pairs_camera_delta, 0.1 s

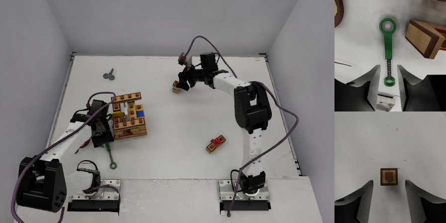R 66 -147 1094, -78 -8 62, 44 -78 45, 53. L -270 137 958, -11 26 96, 93 -31 19, 30. Camera 965, 1 -49 -87

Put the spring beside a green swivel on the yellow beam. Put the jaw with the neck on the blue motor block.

R: position x=+0 y=+0 z=+0 grip=+1 | L: position x=+0 y=+0 z=+0 rotation rx=+0.0 ry=-0.1 rz=+0.0 grip=-1
